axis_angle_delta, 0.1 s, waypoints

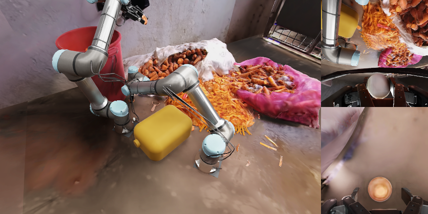R 269 434 17, -10 14 -99, -82 -57 0, 87. L 334 281 668, 15 -84 -53, 98 17 0, 48. Camera -554 -269 980, 63 32 -71, 45 -89 0

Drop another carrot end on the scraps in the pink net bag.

right position: -0.1 0.1 -0.6; rotation: 0.77 0.40 0.50 0.9; gripper: 8.8
left position: 0.1 0.0 0.0; rotation: 0.78 0.62 0.00 0.3; gripper: 0.8
